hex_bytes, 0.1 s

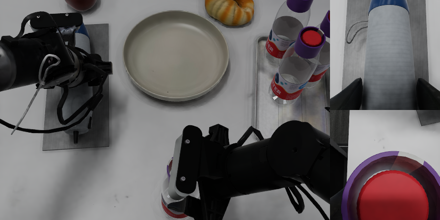R 22 571 169, -58 81 9, 16 0 99, 56. L -164 639 399, -5 89 45, 100 1 8, 54. Camera 688, 0 89 45, 100 0 0

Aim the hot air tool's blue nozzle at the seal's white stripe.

8057EF7FA8188067F726A7C08177477997DE927B41
